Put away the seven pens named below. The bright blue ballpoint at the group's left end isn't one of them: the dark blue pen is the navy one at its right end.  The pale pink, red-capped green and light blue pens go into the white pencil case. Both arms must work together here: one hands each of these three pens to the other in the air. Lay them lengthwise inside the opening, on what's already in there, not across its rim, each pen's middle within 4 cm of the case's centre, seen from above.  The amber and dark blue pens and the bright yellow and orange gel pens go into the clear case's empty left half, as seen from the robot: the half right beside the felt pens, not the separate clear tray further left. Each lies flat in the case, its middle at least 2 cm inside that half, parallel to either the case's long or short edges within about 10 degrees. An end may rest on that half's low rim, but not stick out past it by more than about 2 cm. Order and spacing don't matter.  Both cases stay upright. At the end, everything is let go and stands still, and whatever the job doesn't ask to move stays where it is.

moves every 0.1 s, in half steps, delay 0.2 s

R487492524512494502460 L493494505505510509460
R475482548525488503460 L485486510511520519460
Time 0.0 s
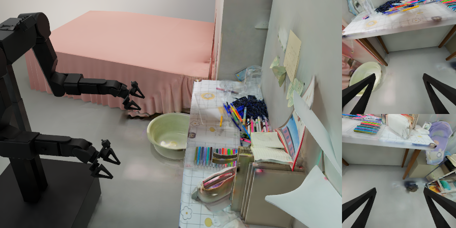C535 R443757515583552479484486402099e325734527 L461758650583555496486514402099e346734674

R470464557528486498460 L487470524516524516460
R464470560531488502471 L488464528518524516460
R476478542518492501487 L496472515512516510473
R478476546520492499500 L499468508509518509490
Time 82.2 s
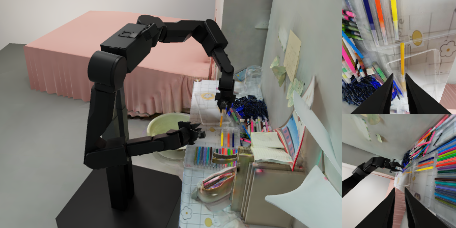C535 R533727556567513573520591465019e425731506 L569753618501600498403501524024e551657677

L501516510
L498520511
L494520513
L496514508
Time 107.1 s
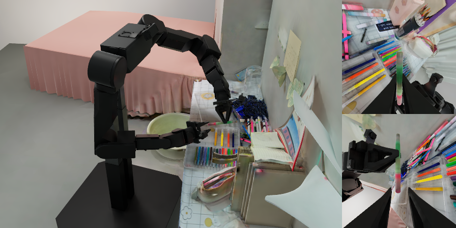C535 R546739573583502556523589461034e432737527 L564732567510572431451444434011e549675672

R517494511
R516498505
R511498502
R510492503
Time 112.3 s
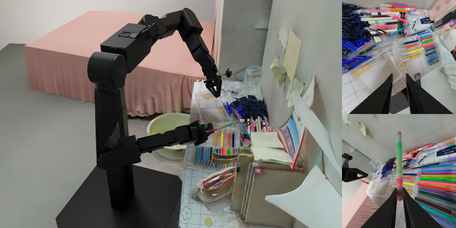C535 R548735558579528554527563428012e438733507 L561730622530583453458468415027e523651706

R493494454470496498490 L494514593515488495500
R494496464478498497490 L492512570512492498500
R492496471480496498490 L493512566510492499500
R490498465472494499490 L496512573511492496500
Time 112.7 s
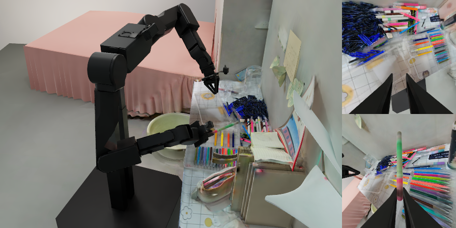C535 R548735553578535552529553420012e439731502 L560731633535585459461474412027e517646710

R493494454470494498490 L497516601517488494500
R494494464478496499490 L500512578513490495500
R493496467478498499490 L498512573512492498500
R490498463474496498490 L497512577511492496500
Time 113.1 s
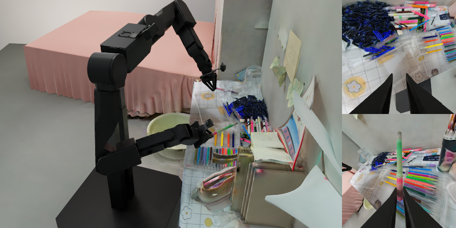C535 R547734548576542549532541415012e439728495 L559733646539586466464480409027e512641712

R491496455470496498490 L495514601518488496500
R494498464478498499490 L496510582514490497500
R491496469480496498490 L499510572511490496500
R490498463475494500490 L500512580513490495500
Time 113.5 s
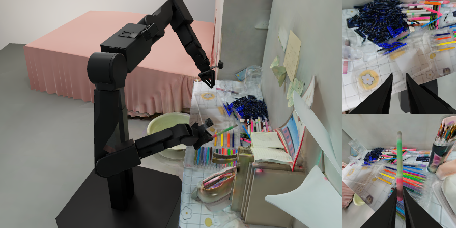C535 R546734542576549544533530410012e440726491 L558735656542586472467486407027e508637713

R491496450468496498490 L495516601516490497500
R493494462478498497490 L498510581514492497500
R490496470480496498490 L506514578512492498500
R489500462475494500490 L515516575509494497500
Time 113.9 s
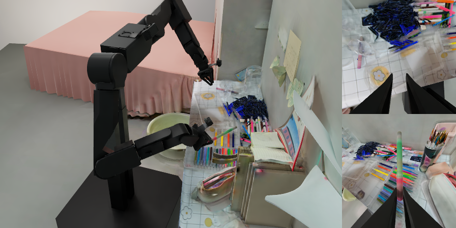C535 R545733537575554538535517408012e440723486 L558736667546586478470491405027e506634714

R489498449468496500490 L517522600512492498500
R493496460477498500490 L512514578510494499500
R491496469480496498490 L519514580510494499500
R489498462474494498490 L529518577508496499500
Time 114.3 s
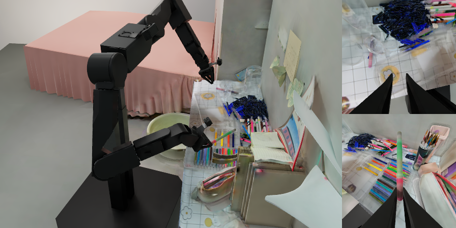C535 R544733531574559532537505407012e440720481 L560740677547586481472494404027e505634714

R486498448468496500490 L538526593510494499500
R490496459478498499490 L527520567508496499500
R491496461477496500490 L527524554506498500500
R486498446466494499490 L533528552
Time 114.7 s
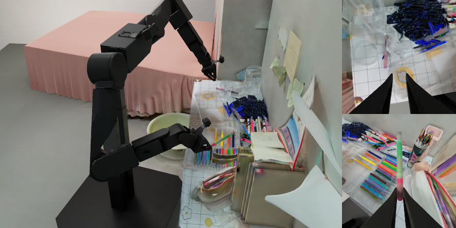C535 R542733525573563526539492408012e439716476 L565742690548586485474498403027e506634714

R488496447470496500490 L530524555
R485498444468496500490e485470469 L522524545506496500500
R482498443461494498490e483468470 L519528530
R479498427460496499490 L517538518
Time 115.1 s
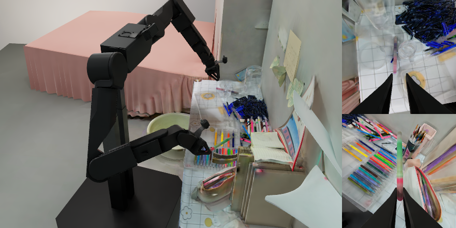C535 R541733518573567517542476413012e438710471 L571746699549586486475499403027e510639713

R475500420458496502490 L515538512
R478500423458494502490 L503532509
R478498429458492500490 L499528511
R479498427458494500490 L495526510
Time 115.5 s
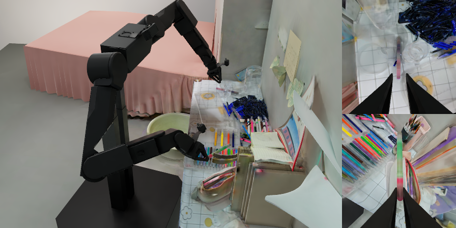C535 R538734506573569502545454423012e435704465 L575752700549586487475499403027e513643712

R479500431460494501490 L496524508
R484500455475496502490 L496518506
R493510462482498502490 L496516506
R502516461479498501490 L497518510
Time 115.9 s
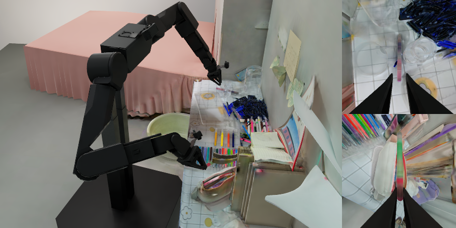C535 R535734494573567487547437439012e432697460 L575755701549586487475500403027e515646711

R502520457480500503490 L496518508
R500510464486500503490 L496514506
R502508474491500503490 L496510506
R505510477492500501490 L496506508
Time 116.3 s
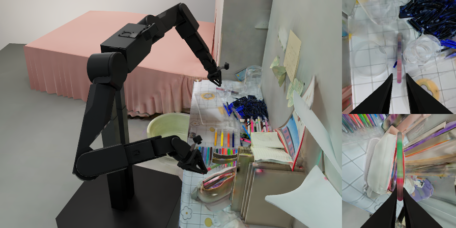C535 R535736491574565483548431446012e433696459 L575757701549586487475500403027e516647710

R509512476492500501490 L496506508
R506514481494502502490 L496506508
R509512484494502500490 L496506508
R510512492 L496506508
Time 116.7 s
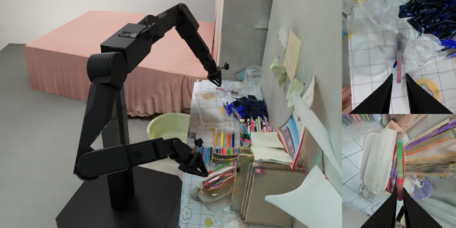C535 R536738488573565481549430448012e433696459 L575757701549586487475500403027e516647710

R509512497 L496506508
R507506496 L497506503
R504502492 L498504501
R502500495
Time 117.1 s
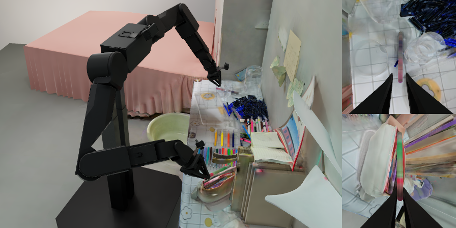C535 R538739487573565480549430448012e435697460 L575758701549587488475500403027e516647710

R502500495
R501502496
R501502496
R501502496
R501502496
R501502496
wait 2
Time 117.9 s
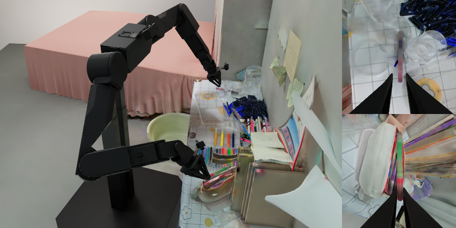C535 R538740487573565480549429449012e435697460 L575758701548587488475500403027e516648710

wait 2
R502504495 L502504499500500500493
R504510492 L505510496500502500493
R504512492 L505512496
R504514494 L505512496
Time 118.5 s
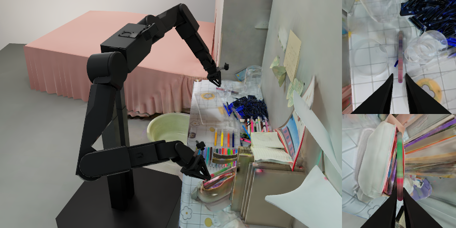C535 R538740487573565480549429449012e435697460 L575758701548587488475500403024e517648710

R508512499 L506512498
R506510500 L504510499
R507510502 L502510499
R506512500 L501512502
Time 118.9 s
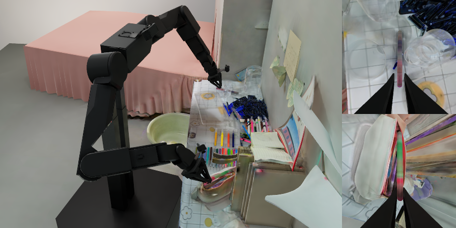C535 R539742485573565479549429450012e435698460 L576761700548587487475500403020e518650709

R507512502 L499510503
R507512502 L500510500
R508512499 L500510500
R506510500 L500510500
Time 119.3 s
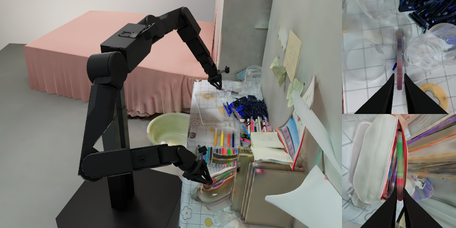C535 R541744485573565479549429450012e436699461 L576763700548587487474500403020e519652708

R503506501 L498512501
L500512500
R501500504 L500510500
R501500504
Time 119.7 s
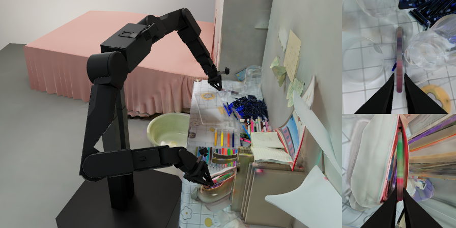C535 R541746484573565479549429450012e437699461 L576765700548587487474500403020e520653708

R501500504500498500514 L501500502500502500480
R501500502500498500508 L501498502500502500480
R500500500500500500506 L499498503500500500490
L501498502500500500490
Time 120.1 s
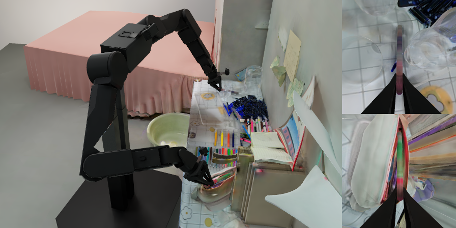C535 R542745485573565480549429450016e437699461 L576766700548587487474500403011e521654707

L501498502500500500490
hold
hold
hold
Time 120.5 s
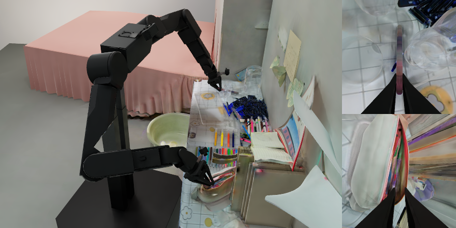C535 R542745485573565480549429450019e437699461 L576766700548587487474500403011e520654707

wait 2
R492490503 L502486506
R484478503 L504472511
R479468505 L495456510
R473464503 L487442517
R468468492 L474430517
R466474495 L468426511
